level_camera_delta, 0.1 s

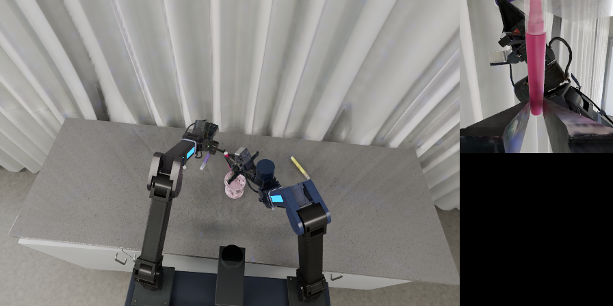R 13 893 530, -75 14 65, -66 -3 -75, 14. L -58 1039 668, 28 85 45, -90 6 44, 14. Camera 1125, 2 85 52, 100 -2 0

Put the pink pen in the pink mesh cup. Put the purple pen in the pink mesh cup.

R501517499500500500486 L500500500500500500486
